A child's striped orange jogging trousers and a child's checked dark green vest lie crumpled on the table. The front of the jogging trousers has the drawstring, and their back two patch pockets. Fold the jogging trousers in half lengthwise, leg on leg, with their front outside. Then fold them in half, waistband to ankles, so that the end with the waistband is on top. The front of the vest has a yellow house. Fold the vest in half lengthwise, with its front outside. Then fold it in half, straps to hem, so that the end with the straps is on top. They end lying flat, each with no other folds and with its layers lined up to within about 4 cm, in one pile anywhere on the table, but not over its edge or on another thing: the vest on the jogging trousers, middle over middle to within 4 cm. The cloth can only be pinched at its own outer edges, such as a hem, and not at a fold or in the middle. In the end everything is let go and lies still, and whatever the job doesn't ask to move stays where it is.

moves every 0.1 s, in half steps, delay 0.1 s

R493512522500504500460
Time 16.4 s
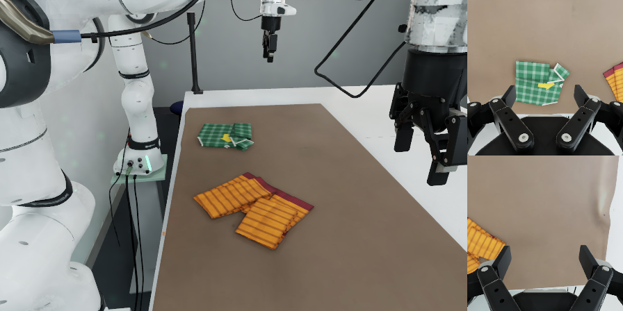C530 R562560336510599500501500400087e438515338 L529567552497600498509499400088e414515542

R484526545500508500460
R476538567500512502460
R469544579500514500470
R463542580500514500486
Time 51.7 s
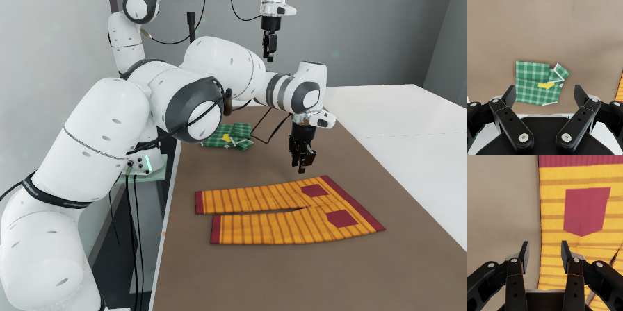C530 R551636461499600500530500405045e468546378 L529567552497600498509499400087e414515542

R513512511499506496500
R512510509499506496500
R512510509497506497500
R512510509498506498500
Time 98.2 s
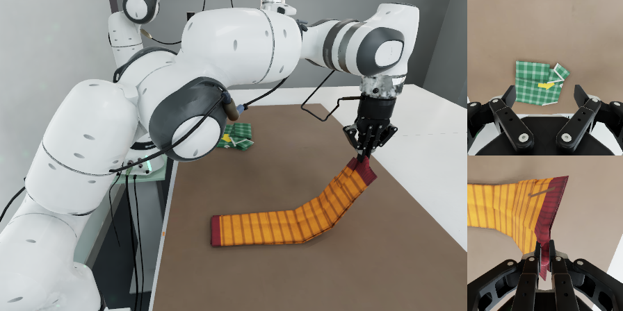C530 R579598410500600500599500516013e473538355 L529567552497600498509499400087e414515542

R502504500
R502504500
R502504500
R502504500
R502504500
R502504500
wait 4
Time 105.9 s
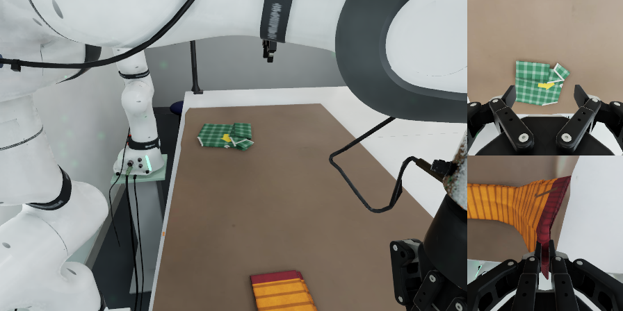C530 R540578284493600498522500402012e434515330 L529567552497600498509499400087e414515542

R498498502
R497498503
hold
hold
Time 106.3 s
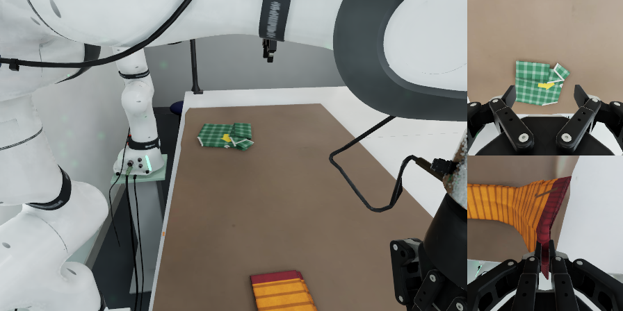C530 R540578284494600498522500402012e434515330 L529567552497600498509499400087e414515542

hold
hold
hold
hold
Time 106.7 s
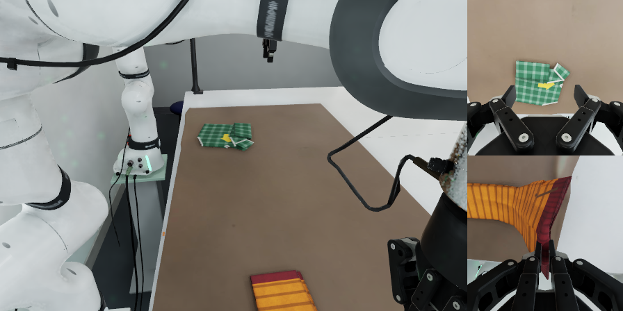C530 R539578284494600498522500402012e433514331 L529567552497600498509499400087e414515542

R491500523493502497490
R482500545486502493490
R469498571479504490490
R456498586473506490490
R449496581469508491490
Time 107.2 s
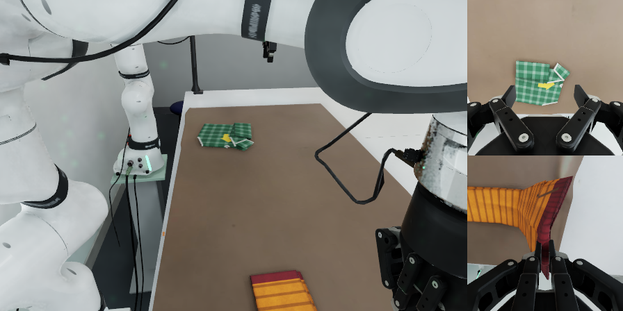C530 R539578288497600496522497403012e430514333 L529567552497600498509499400087e414515542

R448504579469508491490
R452512577469508491490
R459520571469508491490
R465528570467506491490
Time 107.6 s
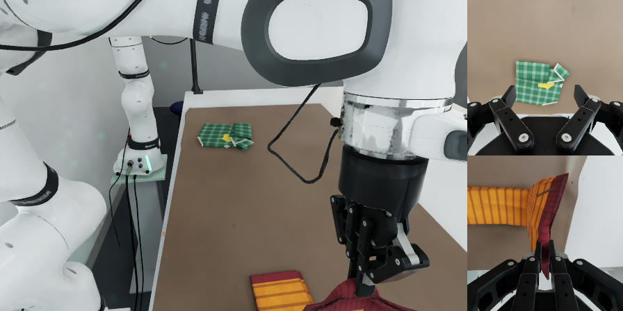C530 R533579304502599483519483403012e414512340 L529567552497600498509499400087e414515542

R469532569465506492490
R473532564468504493490
R478536565468504493490
R481538562468504493490
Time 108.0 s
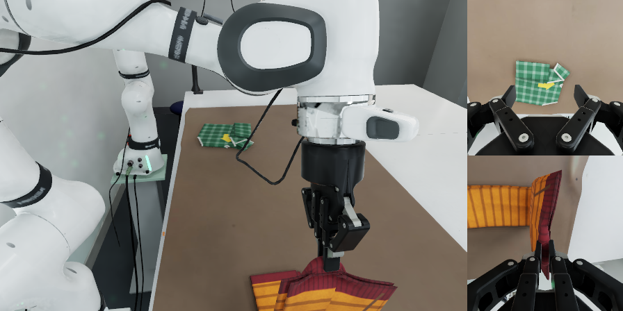C530 R528585317504595470518469406012e406513345 L529567552497600498509499400087e414515542

R487536558470502493490
R489538560469502491490
R491536561469502491490
R493534561469502491490
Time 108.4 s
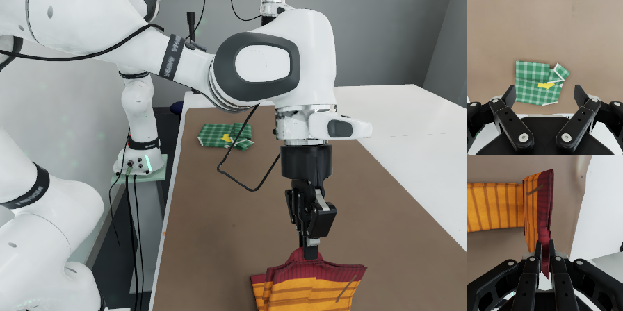C530 R525593328505590458517457411012e403514348 L529567552497600498509499400087e414515542

R495536561469502491490
R498538562471500490490
R502540561471500490490
R506548562473500492490
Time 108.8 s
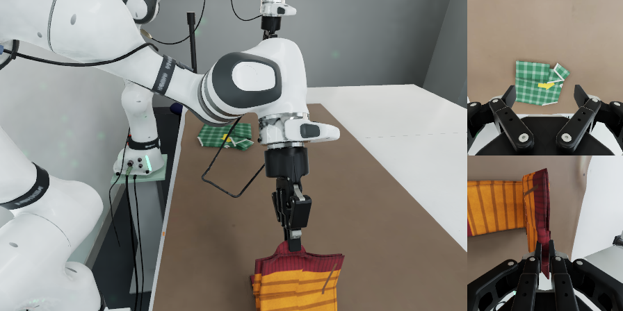C530 R522600339508584446515445418012e403514350 L529567552497600498509499400087e414515542

R510554561473502492490
R512554561476502493490
R511558559478502495490
R511562559481502496490
